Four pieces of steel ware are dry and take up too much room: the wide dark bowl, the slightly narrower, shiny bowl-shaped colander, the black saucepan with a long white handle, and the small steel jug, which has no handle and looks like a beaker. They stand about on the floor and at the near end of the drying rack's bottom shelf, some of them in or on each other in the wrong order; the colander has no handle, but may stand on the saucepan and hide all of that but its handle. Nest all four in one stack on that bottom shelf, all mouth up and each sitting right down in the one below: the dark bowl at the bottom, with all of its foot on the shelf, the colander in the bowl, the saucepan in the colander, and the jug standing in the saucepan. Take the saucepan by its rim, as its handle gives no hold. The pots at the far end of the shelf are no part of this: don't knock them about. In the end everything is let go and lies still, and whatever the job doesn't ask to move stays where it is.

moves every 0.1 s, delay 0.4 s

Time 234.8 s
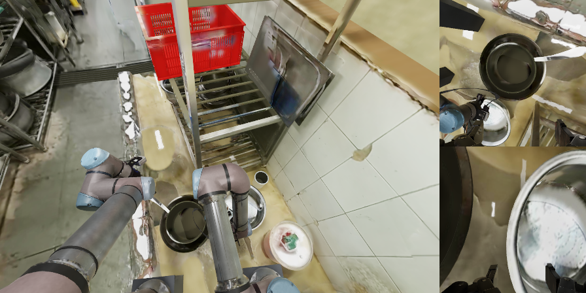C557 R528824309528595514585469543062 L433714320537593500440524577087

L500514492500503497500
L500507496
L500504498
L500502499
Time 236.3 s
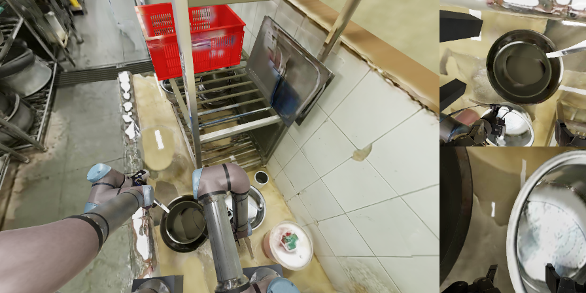C557 R528824309528595514585469543062 L434731313545589494457528586087

L500590502513539501500
L501598496513543500500
L501604490513545500500
L502607483513547499500
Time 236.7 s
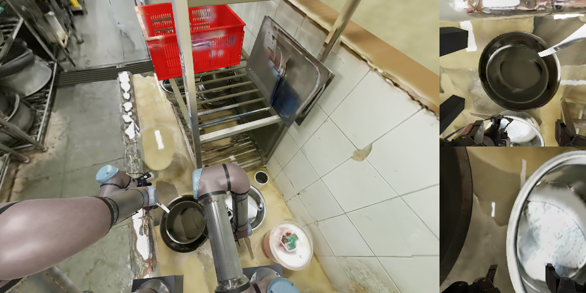C557 R528824309528595514585469543062 L433745315543590491477521595087

L502609476513547499500
L502608469513547498500
L502604463512546498500
L501599458511545498500
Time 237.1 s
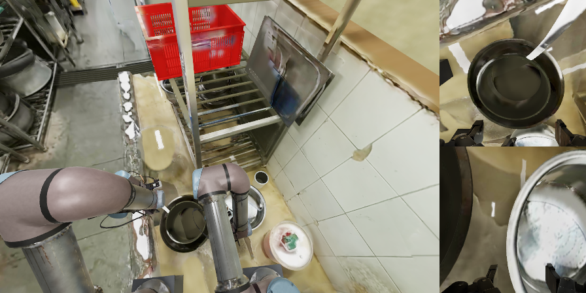C557 R528824309528595514585469543062 L434769314539591486512510599087

L501591455510543497500
L500583454509540497500
L500572456507535497500
L500561460506530498500
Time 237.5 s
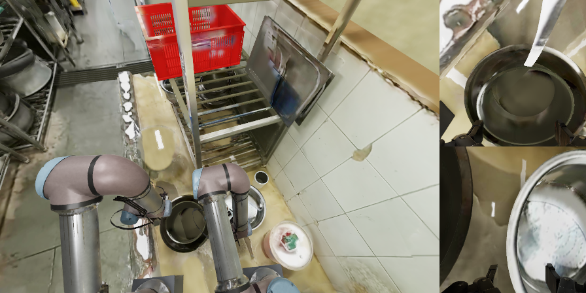C557 R528824309528595514585469543062 L434791308534592482545500589087

L500548466505524498500
L499534475503518499500
L499522484502512499500
L500512491501507500500
